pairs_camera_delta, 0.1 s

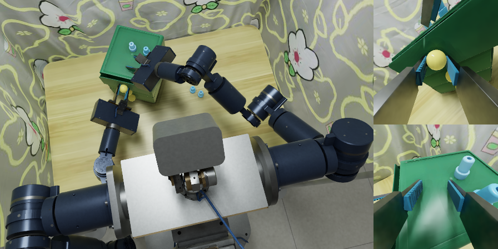R -198 -226 1074, -69 -28 67, 54 -82 22, 43. L -242 -133 1107, 11 -88 45, 81 34 47, 31. Camera 1227, 0 -26 -97

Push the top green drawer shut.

R: position x=+0 y=+0 z=+0 grip=-1 | L: position x=+4 y=-17 z=+3 rotation rx=-0.3 ry=-0.4 rz=+0.0 grip=-31
